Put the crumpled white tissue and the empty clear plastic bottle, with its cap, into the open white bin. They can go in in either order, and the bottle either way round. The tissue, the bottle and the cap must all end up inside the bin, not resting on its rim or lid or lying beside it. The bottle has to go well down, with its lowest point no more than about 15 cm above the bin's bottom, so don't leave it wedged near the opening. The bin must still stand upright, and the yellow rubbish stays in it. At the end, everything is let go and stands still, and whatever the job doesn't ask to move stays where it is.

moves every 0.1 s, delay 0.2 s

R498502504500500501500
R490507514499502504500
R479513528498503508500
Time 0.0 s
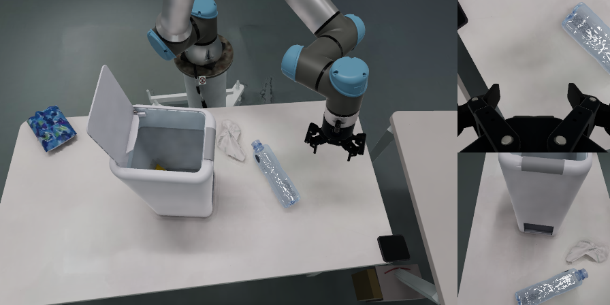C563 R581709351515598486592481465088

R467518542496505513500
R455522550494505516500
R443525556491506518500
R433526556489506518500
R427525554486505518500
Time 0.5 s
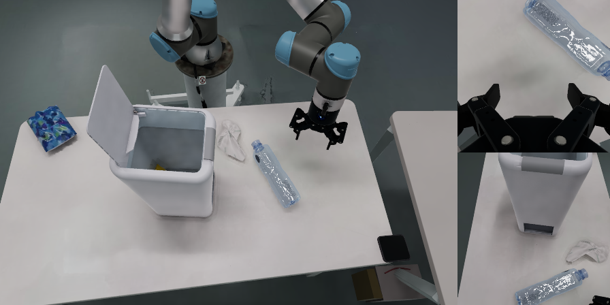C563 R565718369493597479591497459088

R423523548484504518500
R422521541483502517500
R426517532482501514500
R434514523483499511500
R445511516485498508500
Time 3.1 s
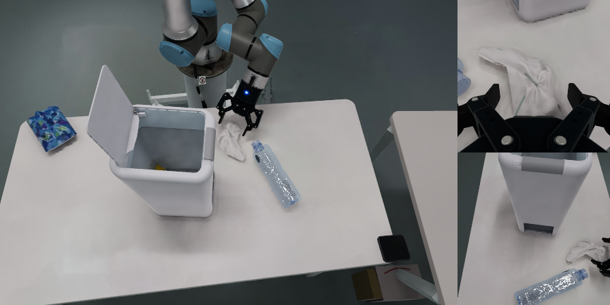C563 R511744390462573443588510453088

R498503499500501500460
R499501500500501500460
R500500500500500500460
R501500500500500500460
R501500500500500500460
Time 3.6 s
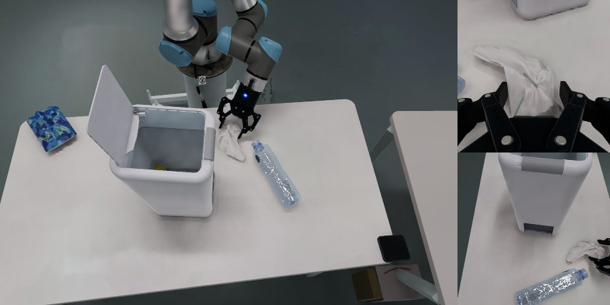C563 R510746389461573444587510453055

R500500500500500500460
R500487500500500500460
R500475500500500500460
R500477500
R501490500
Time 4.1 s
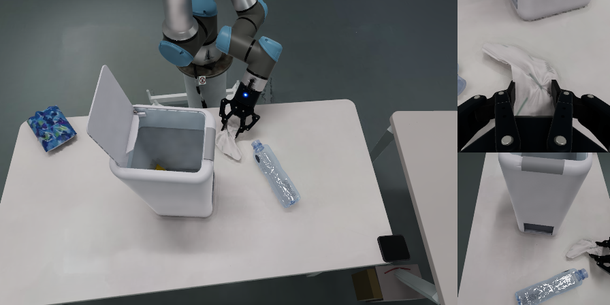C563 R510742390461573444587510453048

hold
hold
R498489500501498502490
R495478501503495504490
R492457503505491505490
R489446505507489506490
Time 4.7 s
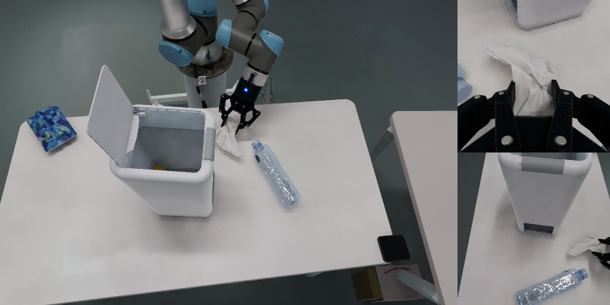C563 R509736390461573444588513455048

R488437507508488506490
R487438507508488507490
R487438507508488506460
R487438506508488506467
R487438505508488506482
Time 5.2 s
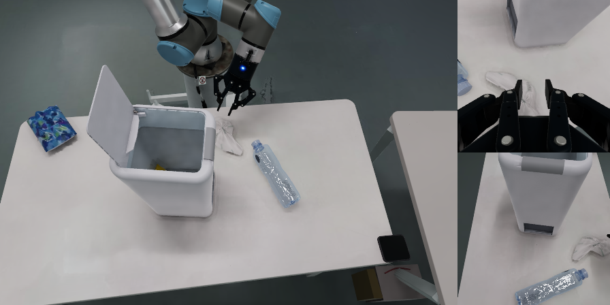C563 R504710393463575446593527474018

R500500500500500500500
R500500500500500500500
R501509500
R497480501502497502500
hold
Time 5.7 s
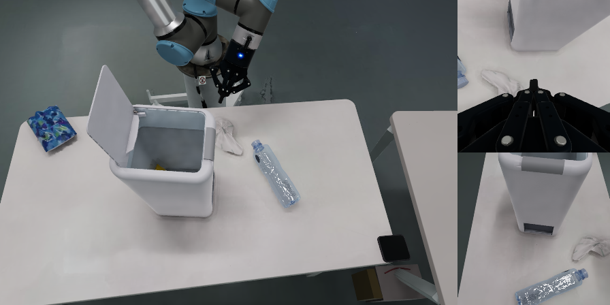C563 R502699394465577447593531483000

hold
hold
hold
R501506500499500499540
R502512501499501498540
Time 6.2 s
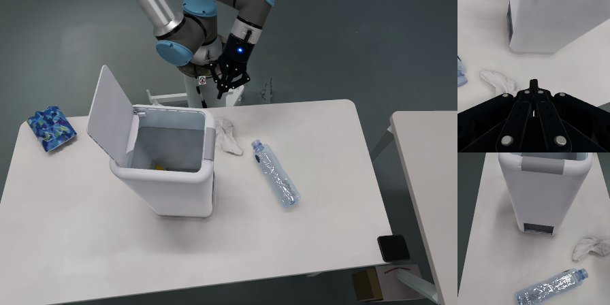C563 R502699394464577447593532483000

R502517502499502497540
R502517502499503498540
R502517502499503498540
R502518502499503498540
R502517502499503497537
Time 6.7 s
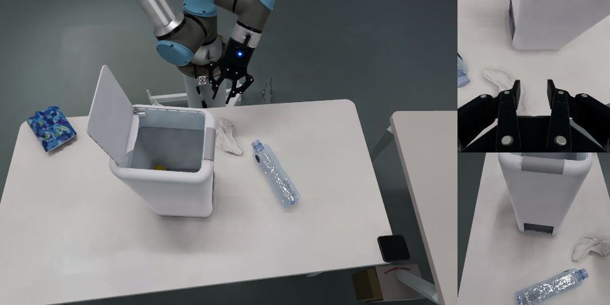C563 R503705394465577447594528479051

R502515502499502498524
R502514502499502498512
R502515502499502499500
R502517502499503498500
R502517502499503498500
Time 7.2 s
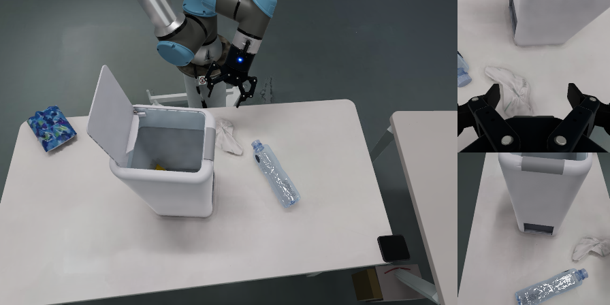C563 R504712395466577447594524475088

R502517502499503498500
R502518502499502498500
R502517502499502498500
R501514502
R501512502499502498500
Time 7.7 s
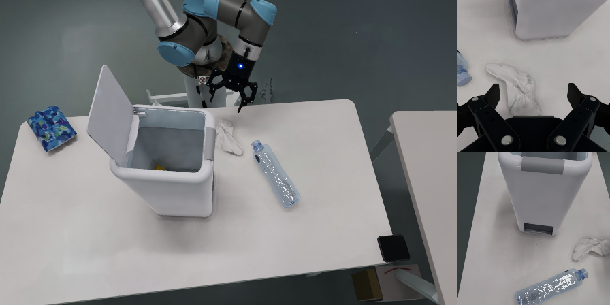C563 R505719396467578447594521471088

R501512502
R501512502499502498500
R501511501
R501510501500502499500
R500509501
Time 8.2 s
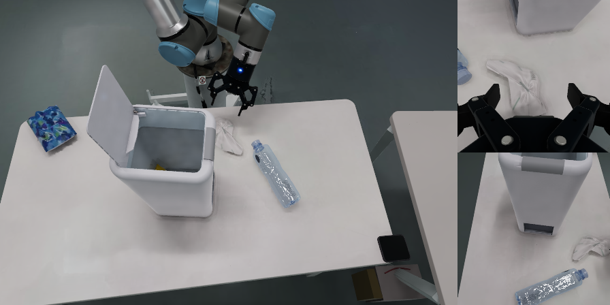C563 R506724396467578446593518469088

R500509502500502499500
R500508501
R500507501499501499500
R500506501
R499505501499501499500
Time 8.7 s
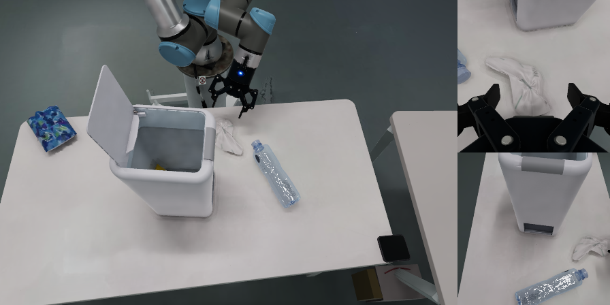C563 R507727396467578447593516467088

R500505501
R500505501
R500505501
R500504501
R499504501500501500500
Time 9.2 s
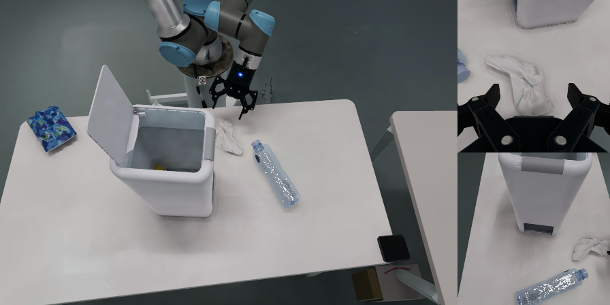C563 R507729397468578446593515466088

R499503501
R499504501
R500504501500501499500
R500504501
R500503500
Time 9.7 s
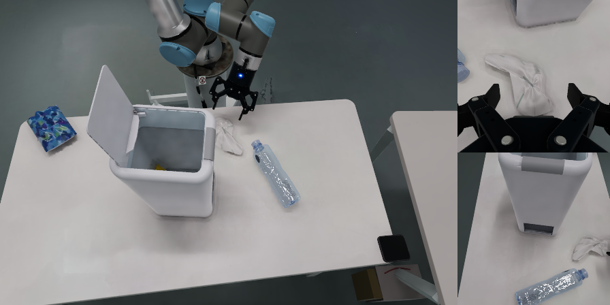C563 R507730397467578446592515465088

R499504500
R499504501
R499504501
R499503501
R499502501
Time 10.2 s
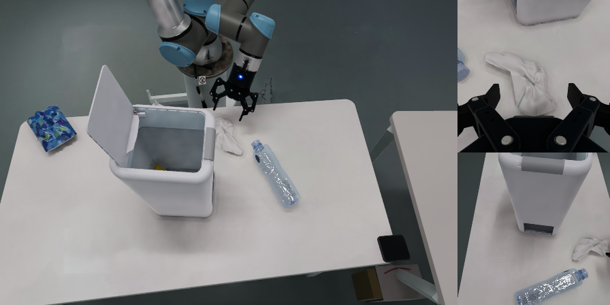C563 R507732397468578447592514464088

hold
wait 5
R499506498499501500500
R498511497498501500500
R497516495497501500500
R497515496497501500500
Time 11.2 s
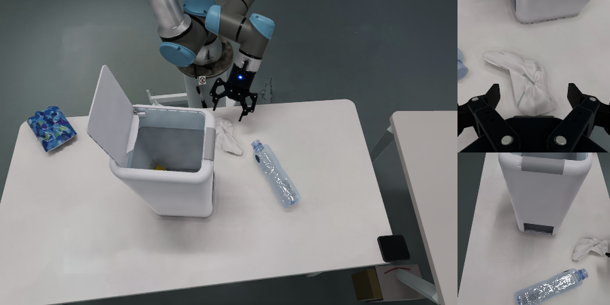C563 R507734397467578446592514464088

R498515495
R497514495
R497514495
R497513496
R497511496
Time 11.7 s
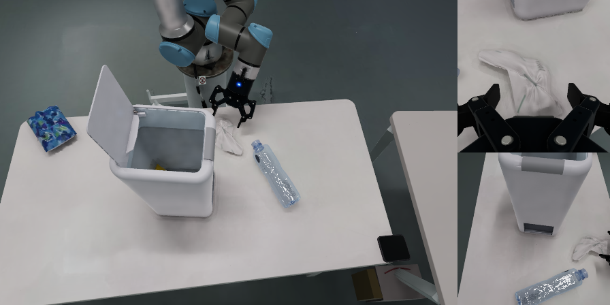C563 R506741395467576444592513462088

R497510496
R497509496
R498509497
R498506498
R499503499500500500460
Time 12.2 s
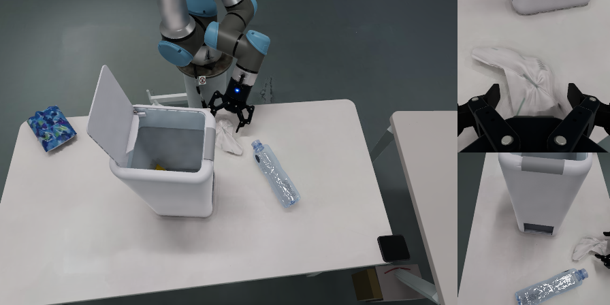C563 R505745393467576444592513462088

R500500499500500500460
R500500499500500500460
R500500500500500500460
R500500500500500500460
R500499500500500500460
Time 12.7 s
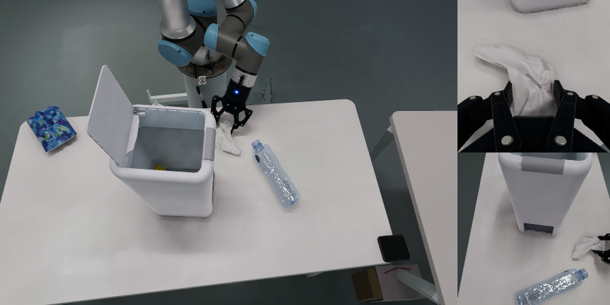C563 R505746393467576444592513463049

R500487500500500500460
R500475500500500500460
R501477499
R501490499
hold
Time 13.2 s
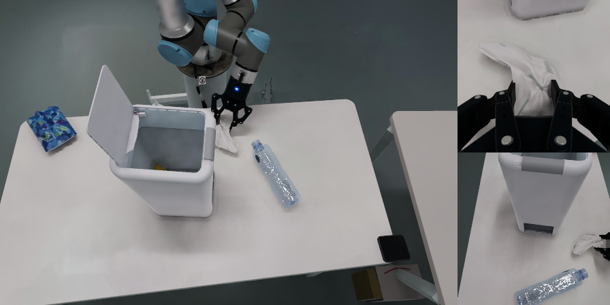C563 R505740393467576445592513463047

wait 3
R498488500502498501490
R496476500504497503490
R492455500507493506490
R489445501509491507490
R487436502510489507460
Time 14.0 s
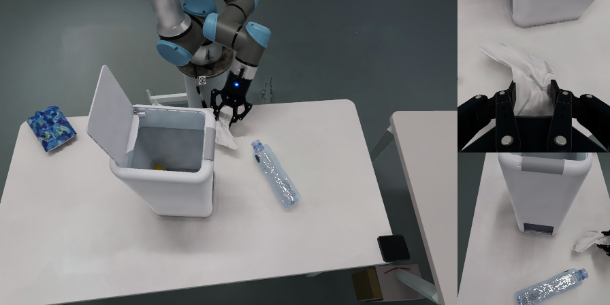C563 R503732393466577447593518466041

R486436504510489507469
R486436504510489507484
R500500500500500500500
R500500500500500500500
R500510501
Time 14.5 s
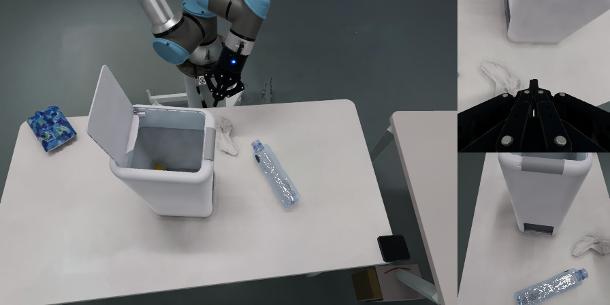C563 R499706394466581452594530484001

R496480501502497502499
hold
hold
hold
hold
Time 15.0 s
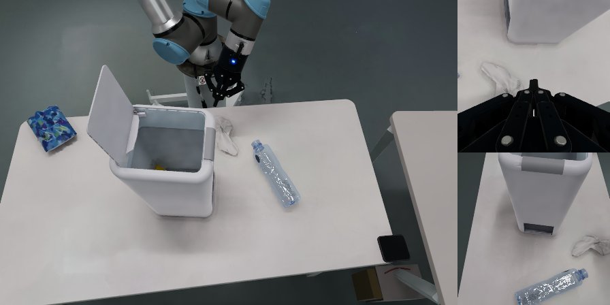C563 R499709394466581452594529482001

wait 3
R500500500500500500540
R500500500500500500540
R500500500500500500540
R500500500500500500540
R500500500500500500540
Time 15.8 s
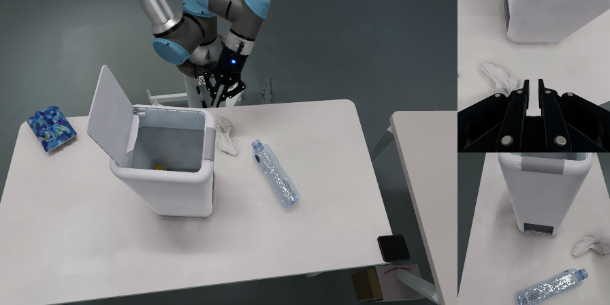C563 R499709394465581452594530482027

R500500500500500500540
R500500500500500500536
R500500500500500500524
R500500500500500500512
hold
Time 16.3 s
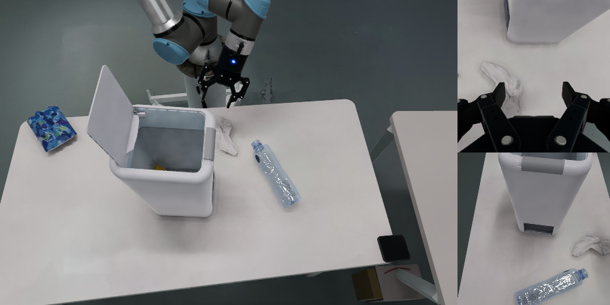C563 R499709394465581452594530482087

hold
R501502500501500499500
R501507500502500498500
R502514499503500495500
R502520499504501493500
R503525498504501491500
R504529498505501489500
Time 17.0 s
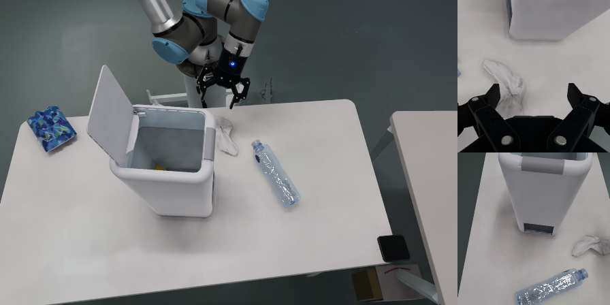C563 R499713394470584454595525483087

R504531497504500487500
R503531496504499486500
R502529496503498485500
R502526495502498485500
R501522496500497484500
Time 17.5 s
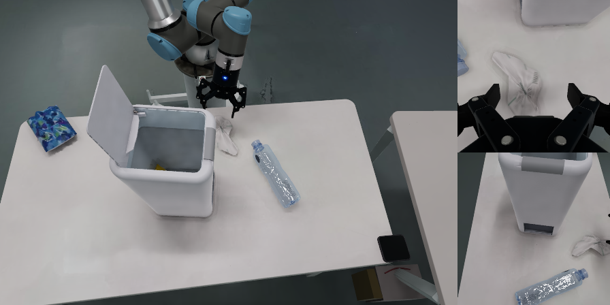C563 R501726392487591460599507485087

R500518496498496485500
R497514497497496486500
R497509498496496487500
R496505499495496489500
R496502500494496490500
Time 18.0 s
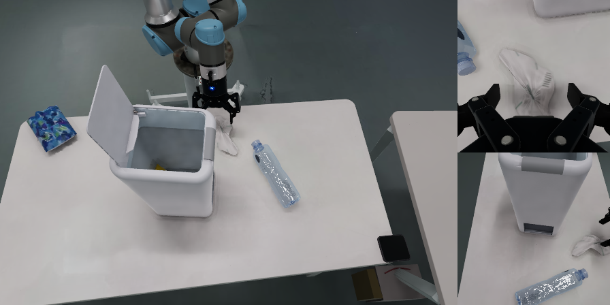C563 R501734391511590457598484491087

R496500500495497493500
R496500500496497494500
R498499500498498497500
hold
hold
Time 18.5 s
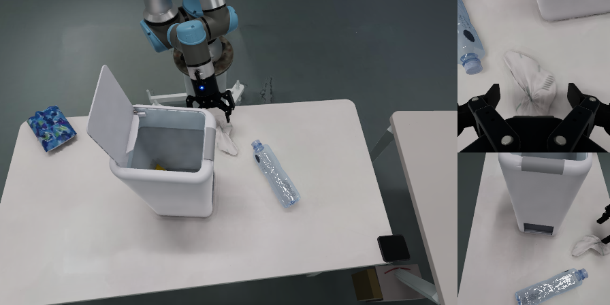C563 R499734391523584452596472497087

hold
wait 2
R501503499
R502507498
R503511497
R503511498
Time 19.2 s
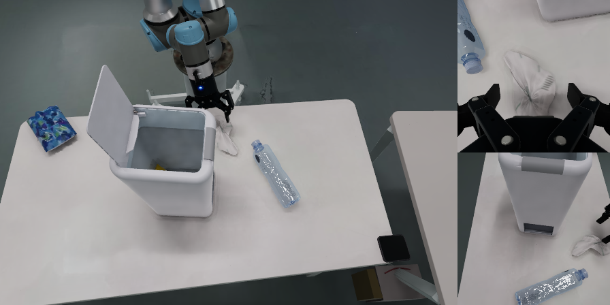C563 R500735390524584452596472497087

R503511498
R503511498
R503511498
R503511498
R502510498
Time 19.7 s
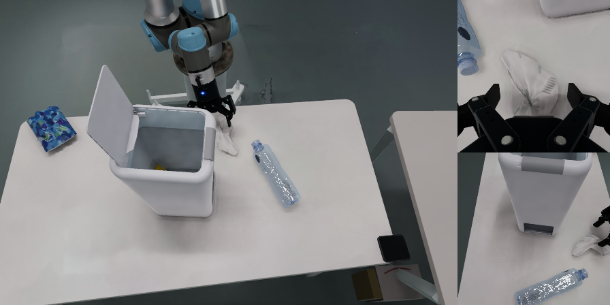C563 R501740389524584452596472497087

R502509498
R502508499
R502507499
R501505499
R501504499
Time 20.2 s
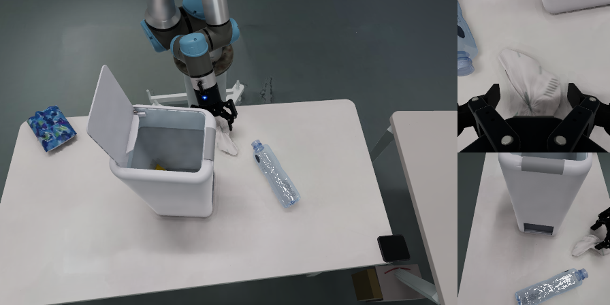C563 R502743388524584452596472497087

R501503499
R501504499
R501503499
R501504499
R501504499
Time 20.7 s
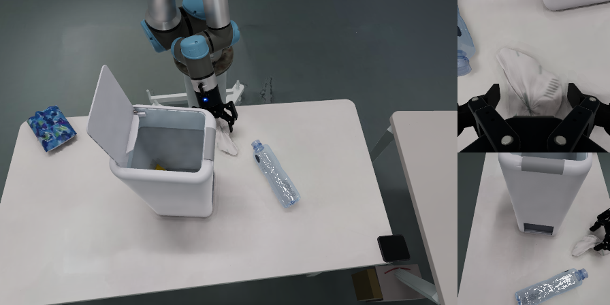C563 R502745388523584452596472497087

R501504499
R501503499
R501502499
R501502500
R501502500
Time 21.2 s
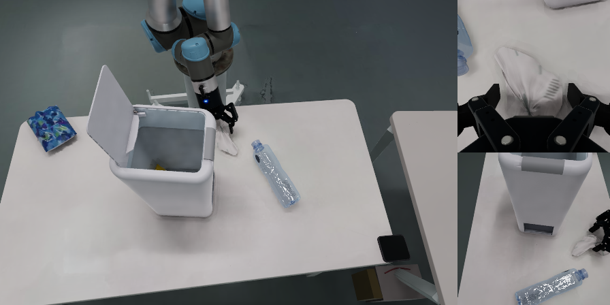C563 R503747387523584452596472497087

R500502500
R499503500
R499502500
R500503501
R500502501
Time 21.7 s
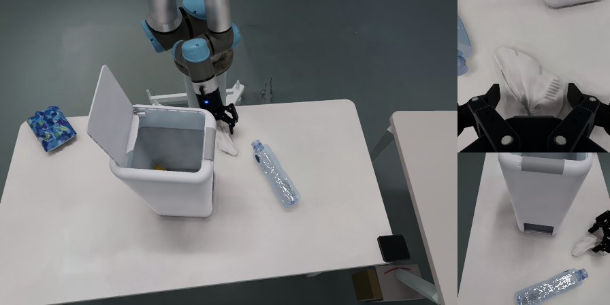C563 R503747387523584452596472497087

R500503501
R500503500
R500503500
R499503500
R499502500
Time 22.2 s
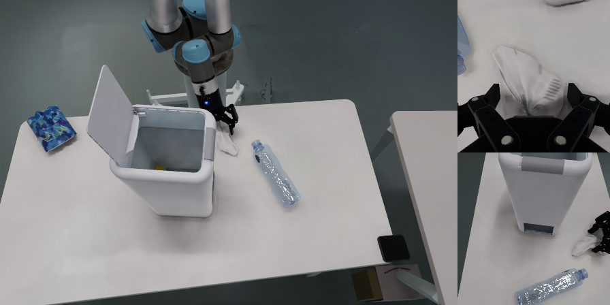C563 R503748387523584452596472497087

R499502501
hold
hold
hold
hold
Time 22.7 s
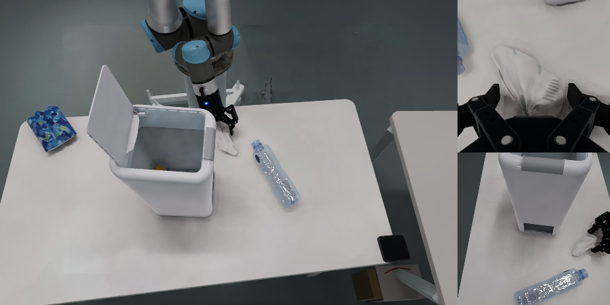C563 R503749387524584451596472497088

R500500501
R500499501
R500499501500500500460
R500499500499500499460
R500500500499500499460
R500500500
R500500500
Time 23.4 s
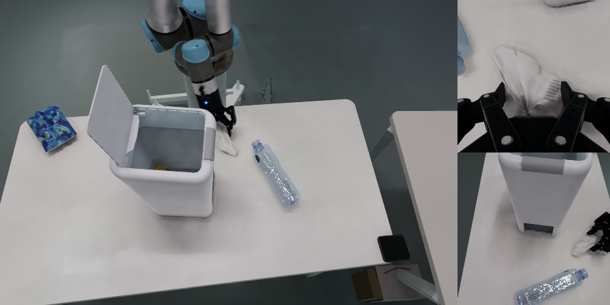C563 R503747387524584451596471498071

R499496501
R500496500500500500514
hold
hold
R500500500500500500495
